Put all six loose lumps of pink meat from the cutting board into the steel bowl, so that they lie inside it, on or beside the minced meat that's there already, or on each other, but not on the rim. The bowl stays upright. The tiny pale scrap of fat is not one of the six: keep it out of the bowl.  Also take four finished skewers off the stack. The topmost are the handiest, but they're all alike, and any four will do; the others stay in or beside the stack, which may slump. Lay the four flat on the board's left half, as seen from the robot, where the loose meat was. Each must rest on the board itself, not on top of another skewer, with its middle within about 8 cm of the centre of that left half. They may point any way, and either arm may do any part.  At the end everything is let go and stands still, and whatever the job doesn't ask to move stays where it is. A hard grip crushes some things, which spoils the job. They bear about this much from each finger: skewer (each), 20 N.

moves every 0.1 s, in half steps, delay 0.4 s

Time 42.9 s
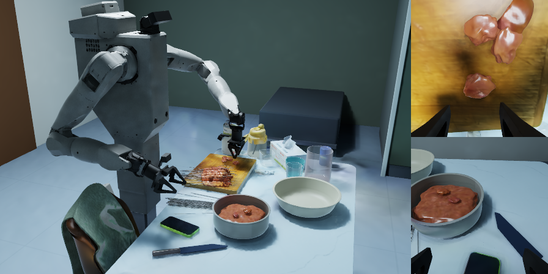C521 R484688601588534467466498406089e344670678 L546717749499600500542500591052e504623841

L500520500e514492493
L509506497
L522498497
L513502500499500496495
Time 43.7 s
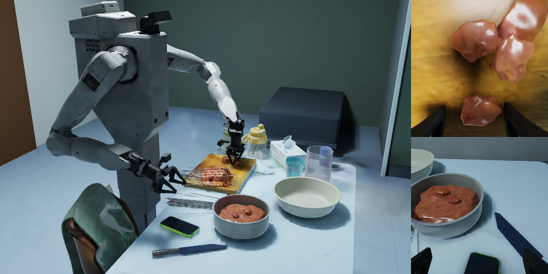C521 R484688601588534467466498406089e344670678 L545727750499600500549500587057e505624839

L503500503500500500492
L503500503500500500492
L501500504500500500492
L503500501500500500492
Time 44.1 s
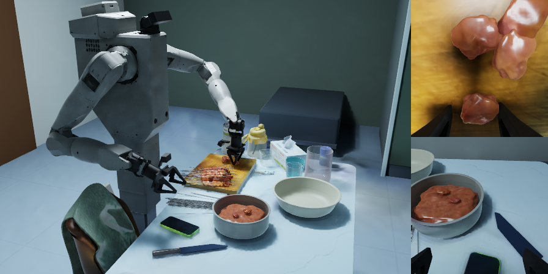C521 R484688601588534467466498406089e344670678 L546727750499600500549500587045e505624839

L502500499500500500492
L500500500500500500492
L500500500500500500492
L500500500500500500492
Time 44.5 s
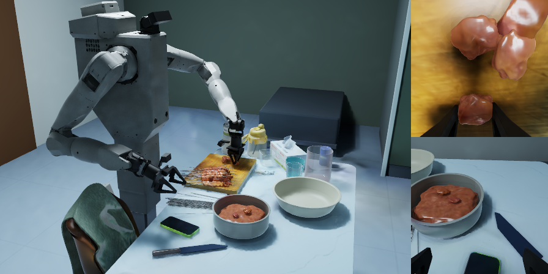C521 R484688601588534467466498406089e344670678 L546727750499600500549500587032e505624839

L500500500500500500492
L500500500500500500493
L500500500500500500494
L501500502500500500495
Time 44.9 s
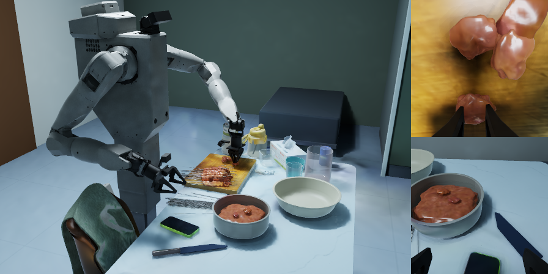C521 R484688601588534467466498406089e344670678 L546727750499600500549500587019e505624839

L501502502502500499495
L498502501502500499495
hold
hold
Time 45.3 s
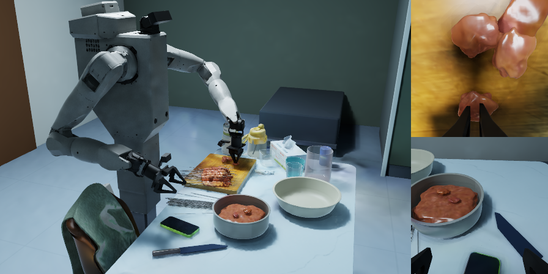C521 R484688601588534467466498406089e344670678 L546727750499600499549501587008e505624839

hold
L501476502500500500506
L498452501
L499442496
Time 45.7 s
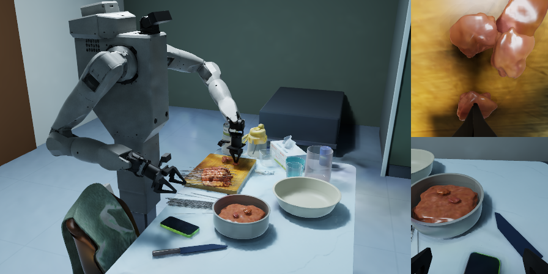C521 R484688601588534467466498406089e344670678 L546727750500600500549500587000e505624839

L510440499e506464513
L510462499e508474506
L511480496
L505492496
hold
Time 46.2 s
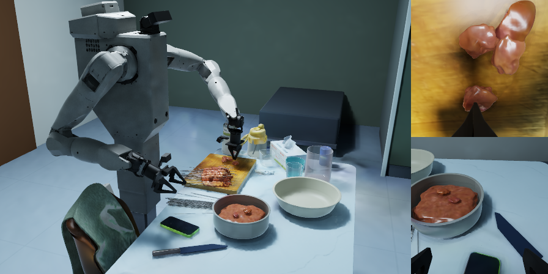C521 R484688601588534467466498406089e344670678 L544720750498600501549500587000e505622840

hold
hold
hold
hold
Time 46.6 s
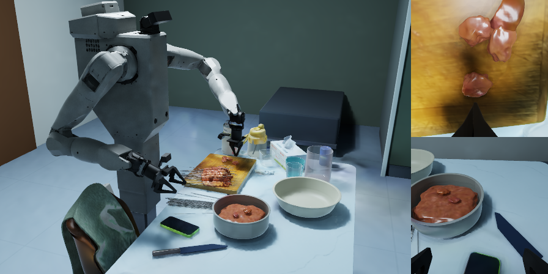C521 R484688601588534467466498406089e344670678 L546716750499600500549500587000e506619841

L502500499500500500540
L502500499500500500540
L500500500500500500540
L499500498500500500526
L500500500500500500514
L500500500500500500505
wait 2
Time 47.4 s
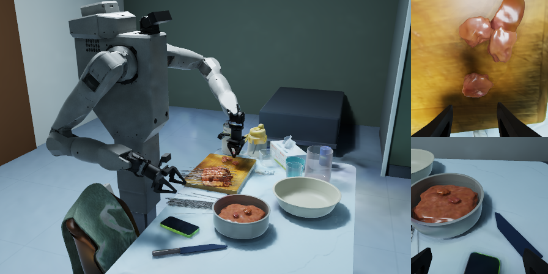C521 R484688601588534467466498406089e344670678 L546716750499600500549500587049e506619841

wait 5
L500516500
L501534502
L499544503
L494548500
L493534498
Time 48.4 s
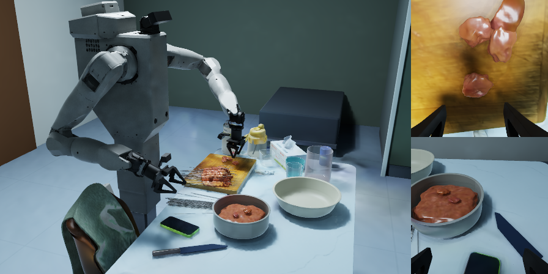C521 R484688601588534467466498406089e344670678 L546717750499600500549500587058e506619841

L497522499
L499514498
L501514497
L499510496500500500495
